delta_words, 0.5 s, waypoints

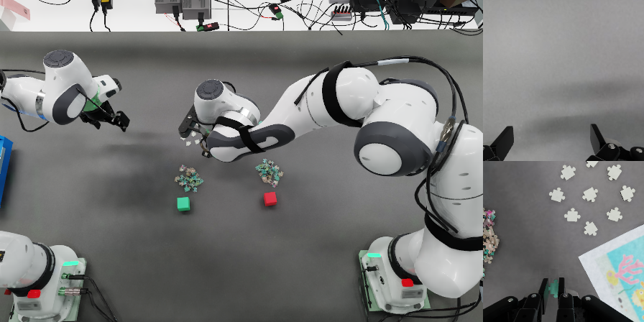R -80 981 464, -3 100 -1, 39 2 92, 16. L -439 941 527, 0 100 0, 99 0 -11, 89. Camera 1024, 2 92 40, 100 -2 0

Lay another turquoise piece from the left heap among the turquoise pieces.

R right 101 up 2 away 60 tipaway 2 cw 19 tipleft 1 close 1 L right 0 tipaway 0 close 1
